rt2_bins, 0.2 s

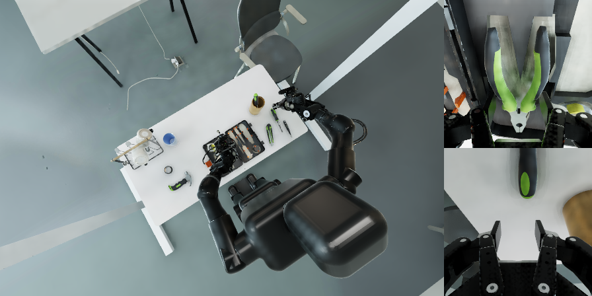R 457 -427 86, 40 -9 -91, 22 98 0, 46. L 408 18 27, 33 -13 -94, 0 99 -13, 57. Camera 259 119 1180, 13 -7 -99, -53 -85 -1

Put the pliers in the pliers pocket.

0 128 128 128 128 128 128 122 127 128 128 128 128 128 143
